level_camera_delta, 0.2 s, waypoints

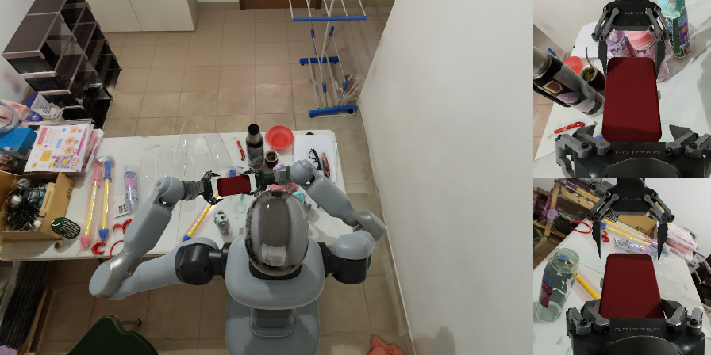R -125 1151 594, -88 47 7, -16 -43 89, 82. L -211 1143 577, 51 75 43, 16 41 -90, 101. Camera 1410, -1 88 48, 100 1 0

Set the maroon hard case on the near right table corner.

R531499486495502509459 L474490495500494499501
